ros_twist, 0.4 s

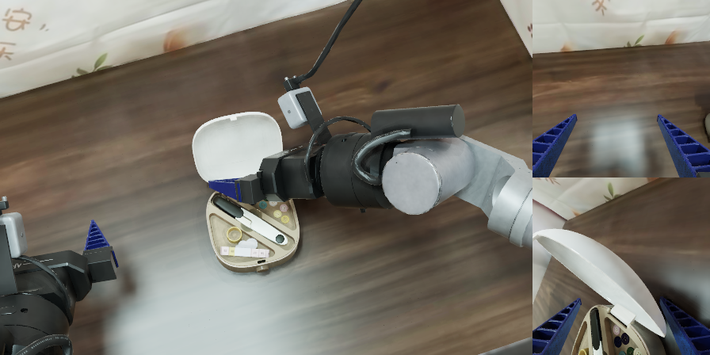R 470 -28 43, 50 67 -55, 30 -73 -62, 102. L 439 218 115, 81 -13 -57, -14 -99 2, 103. Camera 153 38 881, 34 -11 -94, -31 -95 0

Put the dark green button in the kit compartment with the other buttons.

right_twist: {linear: {x: -0.043, y: -0.057, z: 0.003}, angular: {x: 0.00, y: 0.00, z: 0.00}}
right_gripper: {position: 0.103}
left_twist: {linear: {x: 0.000, y: 0.000, z: 0.000}, angular: {x: 0.00, y: 0.00, z: 0.00}}
left_gripper: {position: 0.103}
